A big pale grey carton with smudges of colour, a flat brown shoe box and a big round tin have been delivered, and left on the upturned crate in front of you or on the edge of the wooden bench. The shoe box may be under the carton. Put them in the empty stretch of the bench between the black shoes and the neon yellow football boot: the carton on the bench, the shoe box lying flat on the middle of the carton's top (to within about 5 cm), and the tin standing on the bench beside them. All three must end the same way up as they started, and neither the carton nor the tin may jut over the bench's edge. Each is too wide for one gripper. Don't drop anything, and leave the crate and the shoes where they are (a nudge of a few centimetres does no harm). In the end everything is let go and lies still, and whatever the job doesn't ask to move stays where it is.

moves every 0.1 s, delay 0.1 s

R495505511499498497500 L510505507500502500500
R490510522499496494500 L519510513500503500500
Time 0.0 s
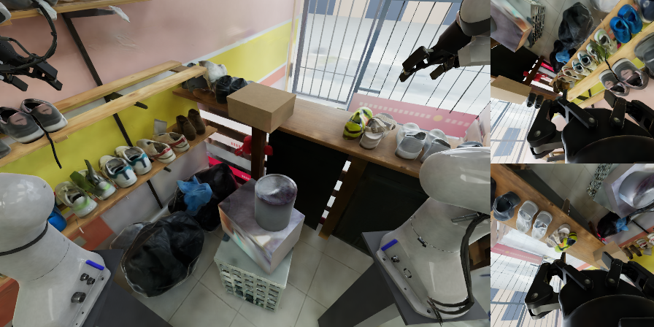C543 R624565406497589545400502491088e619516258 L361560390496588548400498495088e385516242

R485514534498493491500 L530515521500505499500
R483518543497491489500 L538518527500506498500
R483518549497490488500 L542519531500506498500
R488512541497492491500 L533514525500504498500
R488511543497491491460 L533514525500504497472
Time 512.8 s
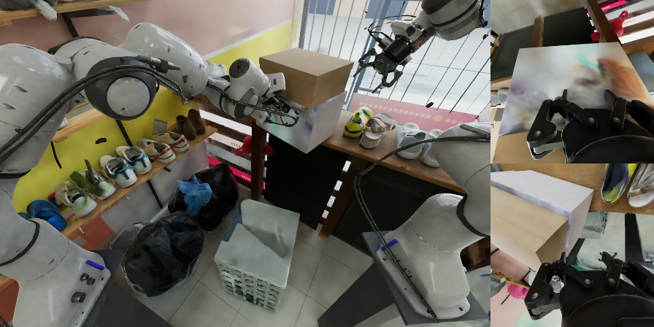C543 R609586447437576485568544441089e669513340 L538614464549566557433487573089e434537351

L513510534505500494500
L511510531504500496500
L509510529504499496500
L506511525503499497500
L505511523503499498500
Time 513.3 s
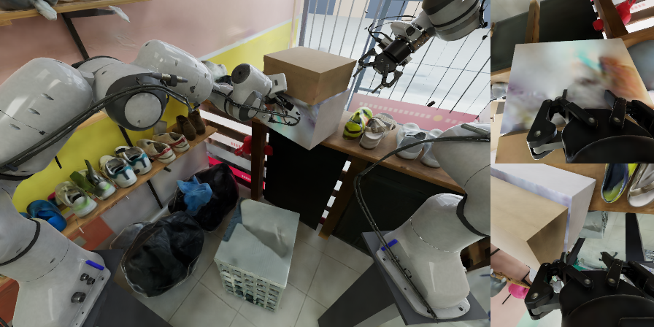C543 R608586447436576485567545441089e670514340 L542614470553561559433487573089e435545355

L503511523502499498500
L501511520
Re503503501 L499512515
Re503503501 L497513510499500501500
L496514507
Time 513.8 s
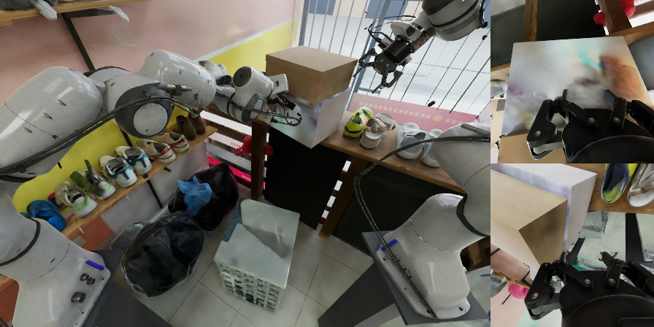C543 R608586447436576485567544441089e670514340 L545614473555558561433487573089e436551357

L496513507
L496513507
L496513506
L496513506
L496513506
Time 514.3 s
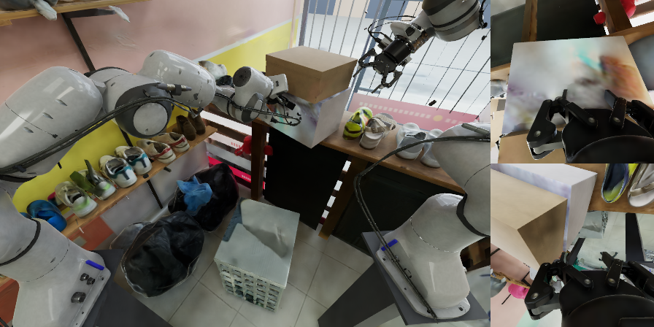C543 R608586447436576485567544441089e671515340 L545614473555557561433487573089e436551357

L496513506
L496513506
L496513506
L496513506
L496513506
L496513506
L496513506
L496513506
R498493494497498498500 L485512496497499503500
R496486488493495496500 L474512487496499504500
R497486488493495496500 L473512486496499504500
R495480486492494494500 L464508478494498506500
R495476482491493492500 L456501472493498507500
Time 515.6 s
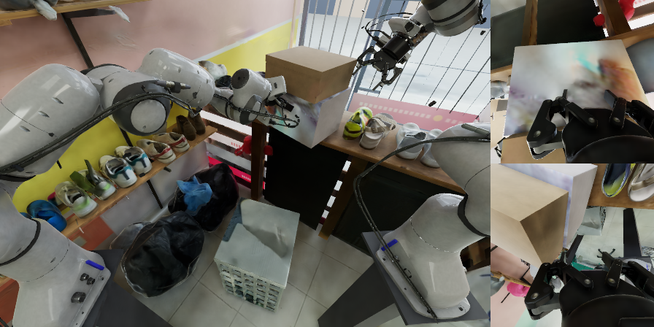C543 R607583445438575479570541441089e670515342 L543615472555558561433487573088e435548356

R494472477490492490500 L449497466492498507500
R495475481492493490500 L451497468493498507500
R492474479493494489500 L447496465493498508500
R489473477493493488500 L444496463493498508500
R486470473492493487500 L441494462492498508500
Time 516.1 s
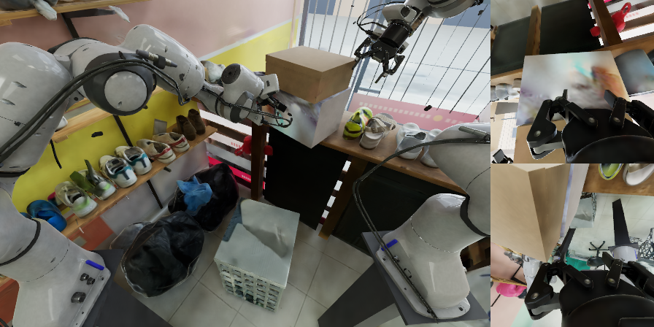C543 R603574438446577466577529444089e665512345 L533613465552562559432488573088e431534353

R488474478494494488500 L447495466493499508500
R483475478496494488500 L445493465493499508500
R479476477497495488500 L443493464493499508500
R475475475497495487500 L440493463492499508500
R479480479497496489500 L446495467493499508500
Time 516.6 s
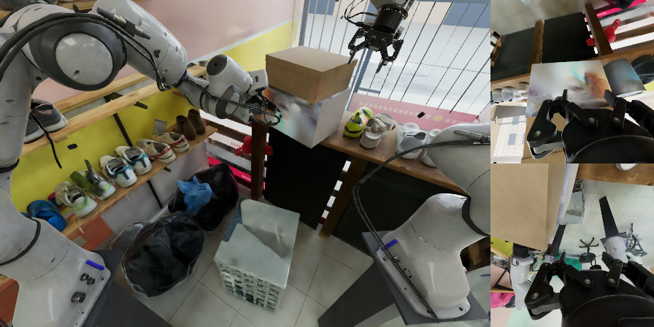C543 R596566431459581458584516448089e658507346 L522609458548567557432488572088e425522347

R474484481499496488500 L445494465492499508500
R470488482500497488500 L445493464492499508500
R464489482500497487500 L442491462492499509500
R470491484500497489500 L447493466492499508500
R468497487502498489500 L446492466492499508500
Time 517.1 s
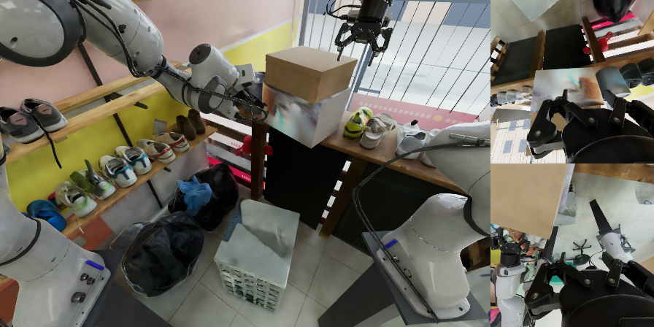C543 R583560424474586456588502453089e648502346 L507603449544572554431488572088e416509340

R466502490503498488500 L444491465492499508500
R462506493504499488500 L441490464492499509500
R467507496504499490500 L448492467493499508500
R467513501506500489500 L447491466493499508500
R468518506508501488500 L445492465493499508500
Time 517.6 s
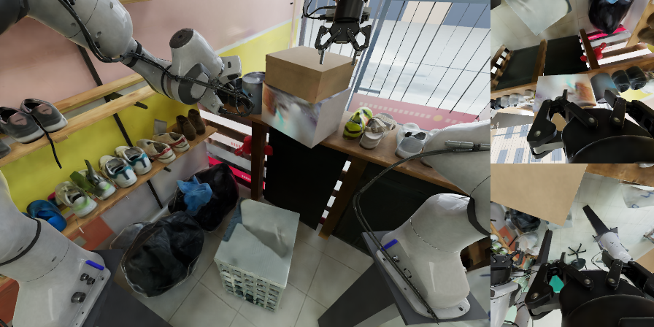C543 R569560420488590458590492456089e637498346 L495597442540576551431488571088e406501331

R466522508509501487500 L442491463492499508500
R473520508509501489500 L448493467493499507500
R476523510510501488500 L448492466493499507500
R477526513511501488500 L446492465493499508500
R476530515512501488500 L443492463493499508500
